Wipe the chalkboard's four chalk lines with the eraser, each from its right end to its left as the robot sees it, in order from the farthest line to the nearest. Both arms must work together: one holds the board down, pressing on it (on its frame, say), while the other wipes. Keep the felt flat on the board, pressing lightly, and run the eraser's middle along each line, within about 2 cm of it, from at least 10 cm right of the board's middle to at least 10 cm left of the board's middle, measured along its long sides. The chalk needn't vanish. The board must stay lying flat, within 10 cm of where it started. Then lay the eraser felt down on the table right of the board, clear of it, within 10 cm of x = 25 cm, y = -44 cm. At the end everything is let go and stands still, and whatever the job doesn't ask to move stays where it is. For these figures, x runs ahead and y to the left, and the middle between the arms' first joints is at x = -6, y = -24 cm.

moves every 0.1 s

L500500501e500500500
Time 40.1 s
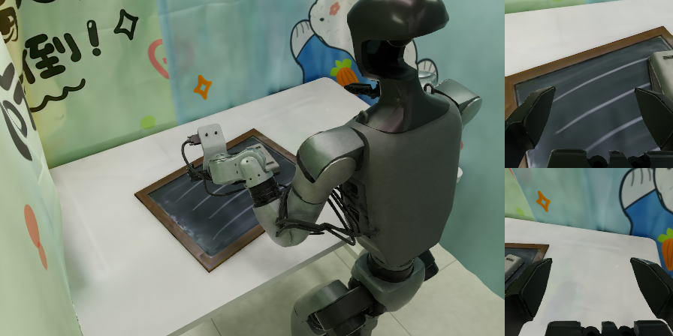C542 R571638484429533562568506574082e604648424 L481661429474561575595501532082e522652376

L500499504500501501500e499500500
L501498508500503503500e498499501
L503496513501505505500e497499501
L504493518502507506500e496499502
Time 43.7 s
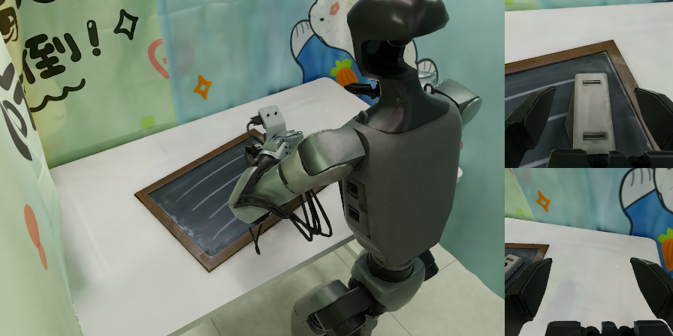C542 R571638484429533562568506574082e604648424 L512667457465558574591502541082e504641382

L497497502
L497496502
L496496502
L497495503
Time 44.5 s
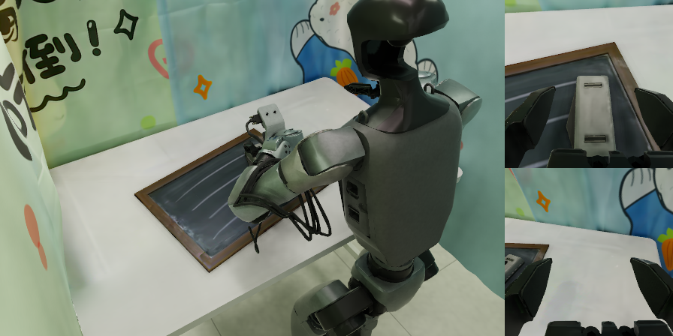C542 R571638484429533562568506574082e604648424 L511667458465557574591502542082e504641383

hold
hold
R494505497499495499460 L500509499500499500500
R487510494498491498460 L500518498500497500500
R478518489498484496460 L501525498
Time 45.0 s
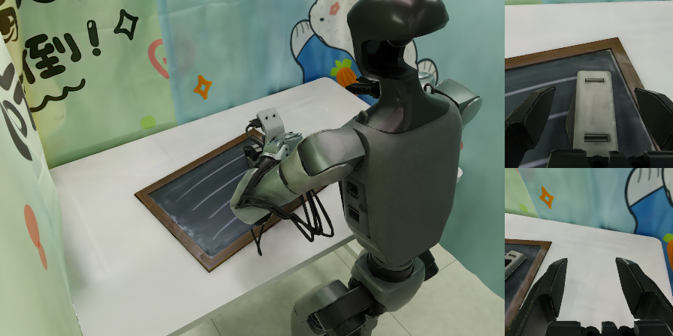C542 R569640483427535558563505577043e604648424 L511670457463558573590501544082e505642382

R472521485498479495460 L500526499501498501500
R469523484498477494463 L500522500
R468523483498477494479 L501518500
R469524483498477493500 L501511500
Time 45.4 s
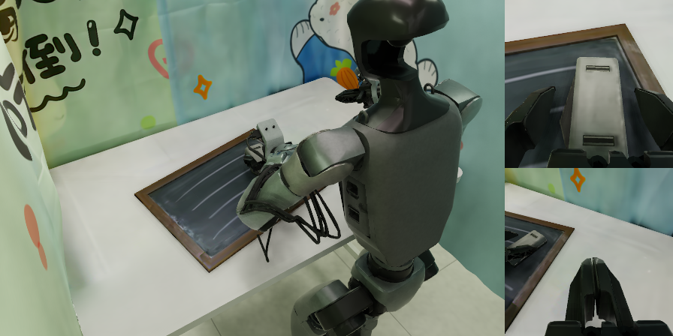C542 R558649478417542536542504591000e605648424 L511677457462557572589501546082e507644381

R469524483498476493500 L502508499
R469523484499476494500 L502504500500501500460
R468523483500476494500 L502503499500501500460
R469523484500477494500 L503502499500501500460
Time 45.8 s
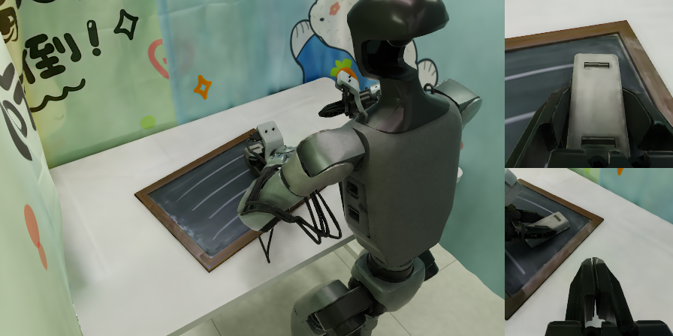C542 R548658472414550512515503599000e605647427 L511679457462557572589501546051e508645381

R469523484501478494500e497492518 L503501499500501500460
R470524484501479495500e494492518 L502502499500501501460
R470525484501480495500 L503502499500501501460
R471525486500483496500 L502501499
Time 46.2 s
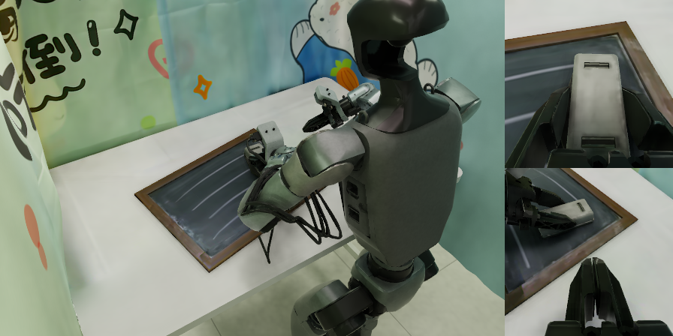C542 R538667466418557491490502600000e602644432 L511678457461557573589501546051e508645380

R473525489501485497500 L502502499
R476525492501490498500 L502502499
R481523495501495499500 L502502499
R487514498 L502502499
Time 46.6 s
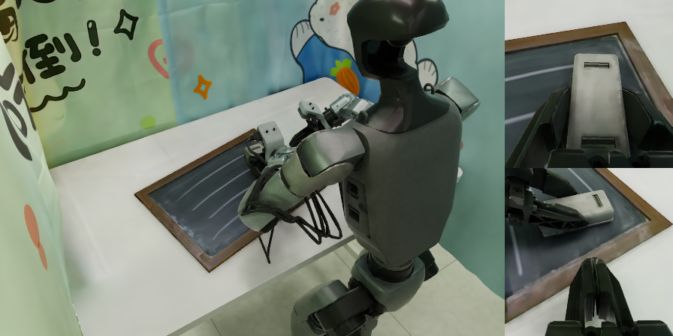C542 R531676462421559481479504598000e596643435 L511678457461556573589501546051e508645380

R489510501 L502502499
R489508502 L501502499
R491505502
R496504502
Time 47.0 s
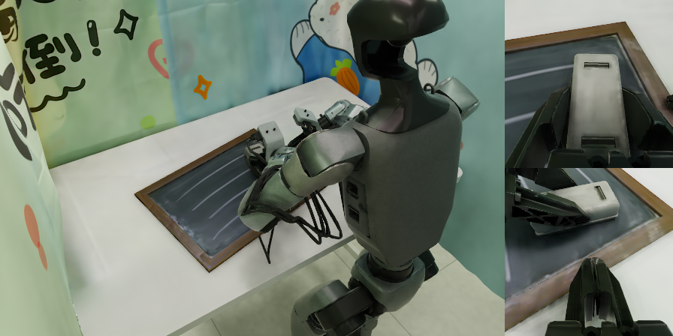C542 R528680462422559481479504598000e594643435 L511678457461556573589501546051e508645380

R499503504
R499504504
R499505504
R501507503
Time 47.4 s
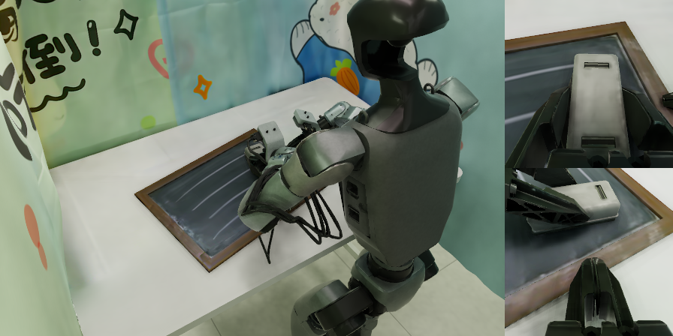C542 R528681462420558481477500597000e593643435 L511679457462556573589501546051e508645380

R503510503
R504511503
R505510502498502498500
R505510502498503497500
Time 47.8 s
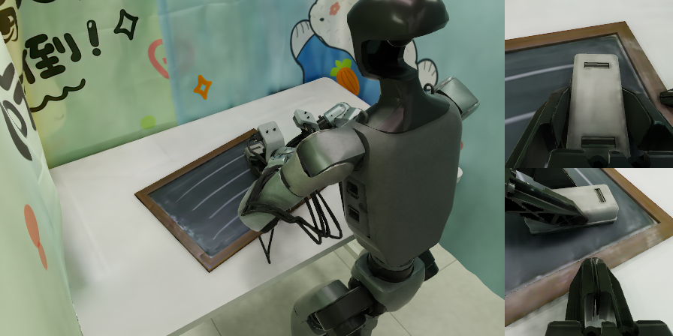C542 R527681463419556481476498597000e593642436 L511679457462556573589501546051e508645380

R506510502498503496500
R506509502498504496500
R506509502497504496500
R506509502497504496500
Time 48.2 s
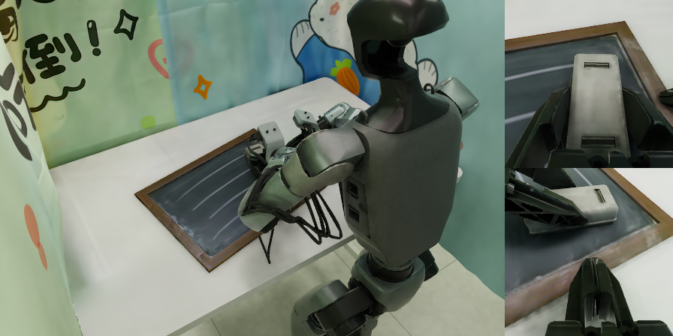C542 R527681463419555481476498597000e593642436 L511679457462556573589501546051e508645380

R506510502497503496500
R506510502498503496500
R506510502498503496500 L498494503499498500490
R506509502498503496500 L496488506500496500490
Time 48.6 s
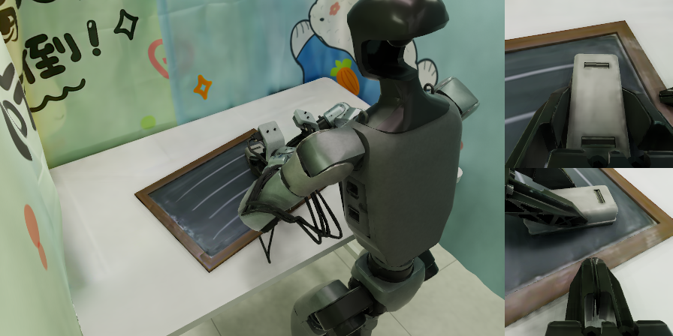C542 R527681463419555481476498597000e593642436 L511679457461557572589502546051e508645381

R507509502498504496500 L492486512500491499490
R507509502498504496500 L489485517502488499490
R507509502497504496500 L485485518503487500490
R507510502497503496500 L484488515502488501490
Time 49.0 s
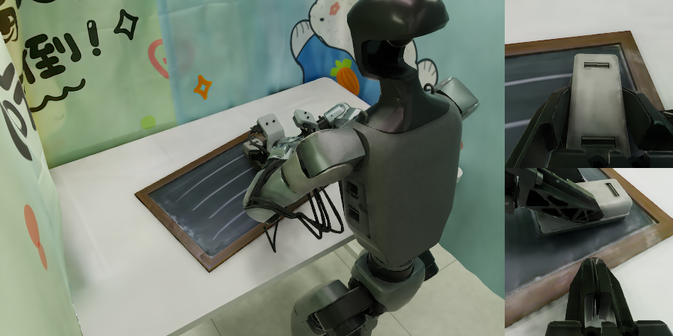C542 R527681463419555481476498597000e593642436 L510677461456559568584502554051e510645386

R507510502498503496500 L486490513502490501490
R507509501498503496500 L488491512503491501490
R506509501498503496500 L489491511503492501490
R507510502497503496500 L490489511504494500490
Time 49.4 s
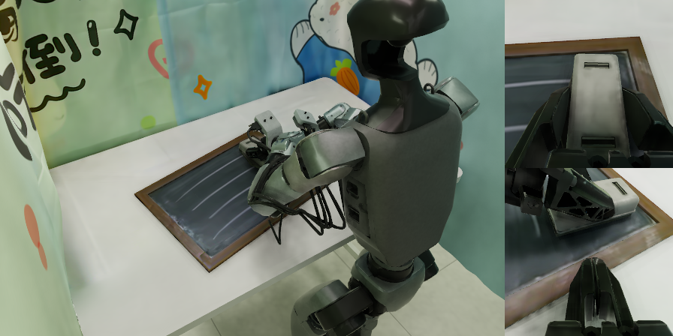C542 R527681463419555481477498597000e593642436 L507677463449560562579503561051e513645391

R507510502497503496500 L490489511504494501490
R507509502498502496500 L490489511504493501490
R507509502498503496500 L490489511504493501490
R507509501498503496500 L492488509504495501490
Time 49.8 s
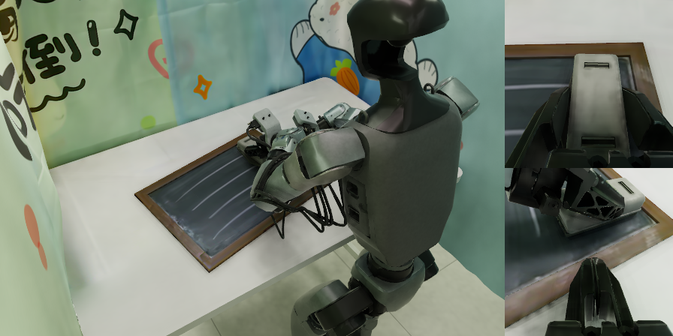C542 R527681463419555481476498597000e593642436 L506677465447560559576503565051e514645393

R507509502498503496500 L492488507504497502490
R507510502497503496500 L494488507505498501490
R507510502497503496500 L495487507505498501490
R507509502497503496500 L495487507505498501490
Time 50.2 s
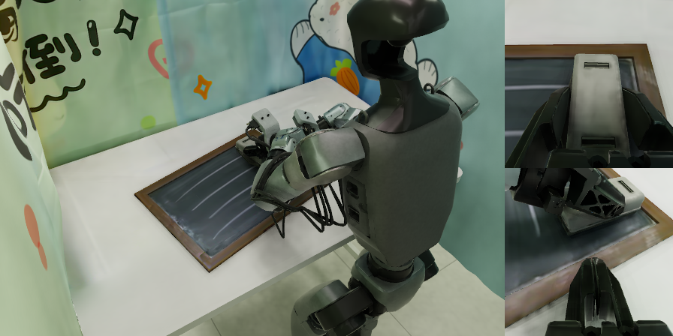C542 R527681463419555481476498597000e593642436 L505677465446560559575503566051e514645393

R507509501497503495500 L495488507504498501490
R507509501497503495500 L497491505504499501490
R507510501497503495500 L498494503
R507510502498503496500 L499497501
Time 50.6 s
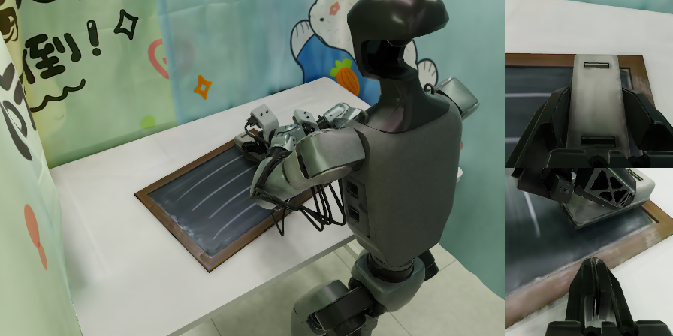C542 R527681463419555481477499597000e592642436 L504675467445557560574501567051e514644394

R507509502498503496500
R507509502498502496500
R507509501498502496500
R508510501498503496500
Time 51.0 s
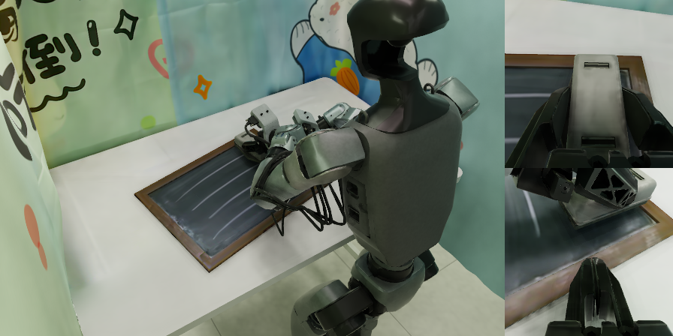C542 R527681463419555481477498597000e592642436 L505674467445557561574501567051e514644394

R507509502498503496500 L499507501
R507509502498503496500 L498514503
R508510501498503496500 L500519500498500500490
R508510502498503496500 L503520497497500499490
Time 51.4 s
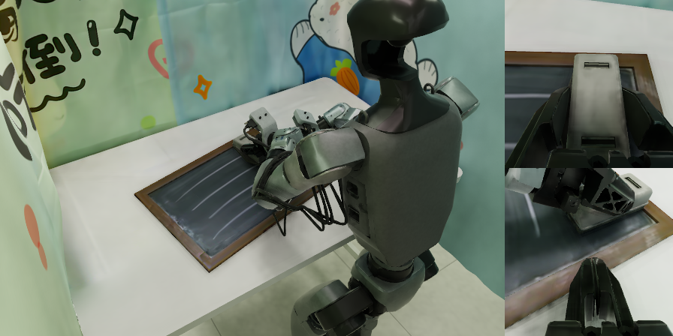C542 R527681463419555482477498597000e593642436 L503678468444557560574502567051e515645394

R507509502498502496500 L499514493
R508510502497502495500 L494508491
R507509502497502496500 L486507484
R507509502498503496500 L480508478497500499490
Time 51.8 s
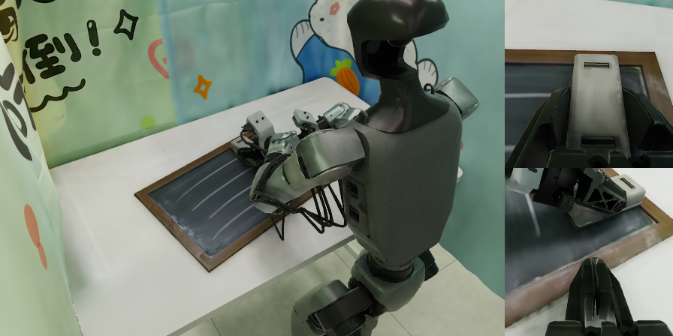C542 R527681463419555481476498597000e592642436 L500679465444556561574501567052e513645391

R508509501498503496500 L477507474497500498490
R508509501498503496500 L477507472497501498490
R508509501497503496500 L476507471497501498490
R508510501497502496500 L475507471498500498490
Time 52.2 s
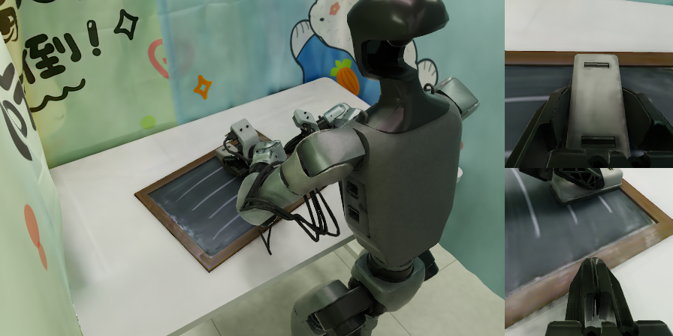C542 R527681463419555482477498597000e593642436 L491679457445556562575501566052e507643382

R508510501497502495500 L476507472498500497490
R508510501498502496500 L475507471498499498490
R507509502498503496500 L474507470497499498490
R507509502497503496500 L474507470497499498490
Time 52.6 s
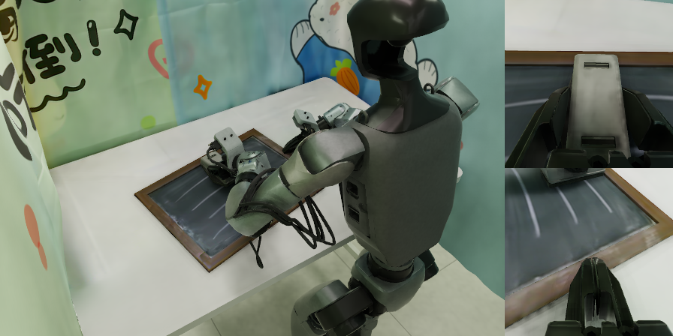C542 R527681463419555482477498597000e592642436 L483679449445556562575501566052e503641374

R508510501497503495500 L473507470497499498490
R508510501497503495500 L474507470497498497490
R508509501497503495500 L472507468497495498490
R508510501498503496500 L472507468498493498490
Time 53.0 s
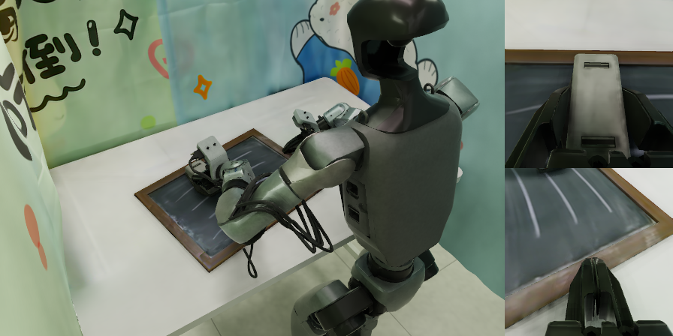C542 R527681463419555482477499597000e592642436 L473679439444556561574501567052e500636366

R508510501498502496500 L471507467498491498490
R508509501498502496500 L470507466498490498490
R508510501498502496500 L479507475497492498490
R507509502498502496500 L481507476497493498490
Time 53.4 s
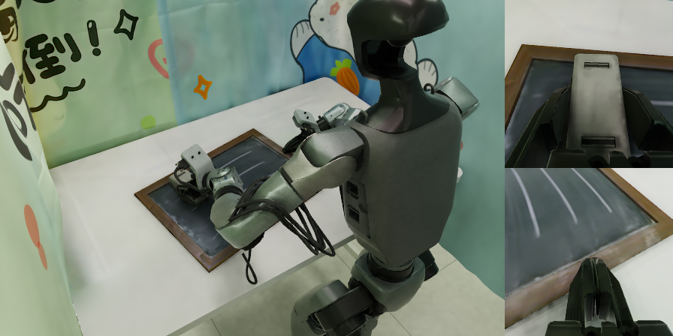C542 R527681463419555482477498597000e593642436 L465679432440556557569500572052e499633362

R508510501497502496500 L483507476497494498490
R508509501497502496500 L485507477497494498490
R507509501497503496500 L488507480497495499490
R507509502497503495500 L489507482497497499490
